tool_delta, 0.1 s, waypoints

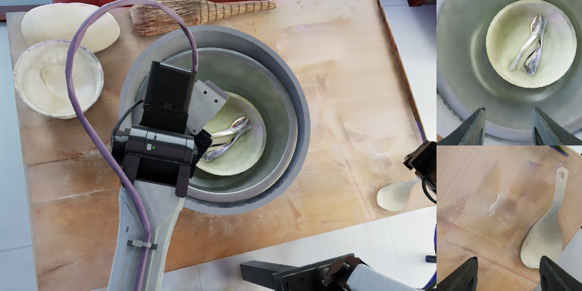R 619 711 162, 24 93 27, 74 1 -67, 47. L 87 621 179, 31 88 36, 80 -4 -59, 36. Camera 854, 22 94 24, 97 -23 0

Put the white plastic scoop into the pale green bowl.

R513541549489496527501 L472479437518501473501
